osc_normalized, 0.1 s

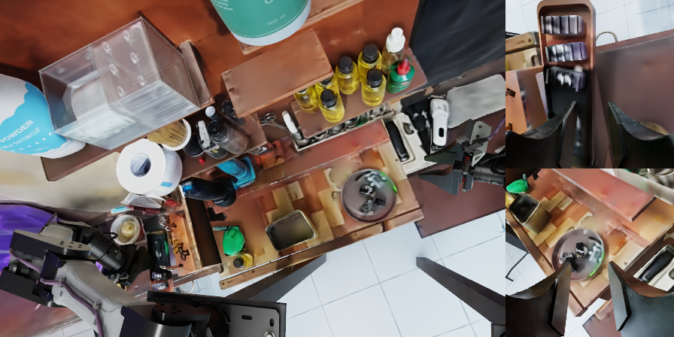R 282 -106 176, 22 95 -24, 90 -29 -32, 41. L 24 573 132, -54 -30 -79, -18 95 -23, 33. Camera 147 20 1070, 14 28 -95, 4 -96 -27

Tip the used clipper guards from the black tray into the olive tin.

[0.000, 0.000, 0.000, 0.000, 0.000, 0.000, 0.07, 0.000, 0.000, 0.000, 0.000, 0.000, 0.000, 0.25]
